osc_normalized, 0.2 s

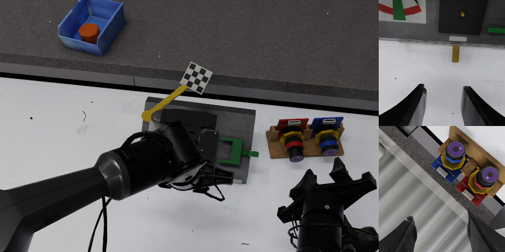R 390 -212 151, 92 -14 -36, -17 69 -70, 46. L 361 20 112, 36 1 -93, 2 -100 0, 32. Camera 18 -46 758, 57 10 -81, 18 -98 0

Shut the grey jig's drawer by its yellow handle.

[0.000, -0.002, 0.000, 0.000, 0.000, 0.000, 0.06, 0.000, 0.000, 0.000, 0.000, 0.000, 0.000, 0.32]
